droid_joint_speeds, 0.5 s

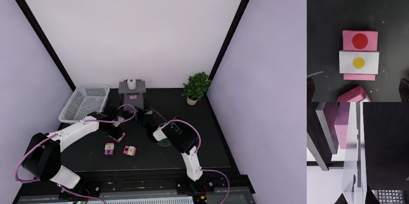R joints 40 120 54 66 10 90, 435 27 150, 86 51 1, 1 0 -100, 8. L joints -28 91 63 -48 0 3, 288 151 83, 20 -11 -97, -51 -86 -1, 80. Camera -113 -54 847, 65 -4 -76, -4 -100 2

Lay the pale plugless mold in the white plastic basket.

[0.12, -0.14, -0.23, 0.09, 0.12, 0.00, 1.00, -0.24, -0.19, 0.22, -0.34, -0.20, -0.45, 0.12]
